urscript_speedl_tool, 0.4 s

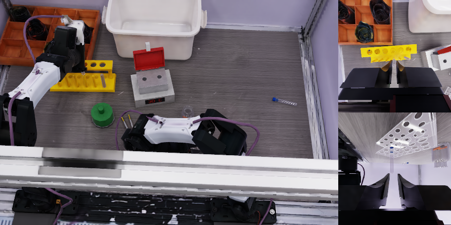R 91 1183 549, 57 80 20, -30 -2 95, 24. L -292 1131 844, 7 69 72, 100 -2 -8, 10. Camera 1284, 0 87 50, 100 0 0

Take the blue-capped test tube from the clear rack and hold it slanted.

speedl(in_tool([0.010, -0.013, 0.073, 0.01, 0.00, 0.00]), a=5) # right
rq_move(185) # right
speedl(in_tool([-0.015, -0.002, 0.018, 0.01, -0.06, 0.01]), a=5) # left
rq_move(255) # left
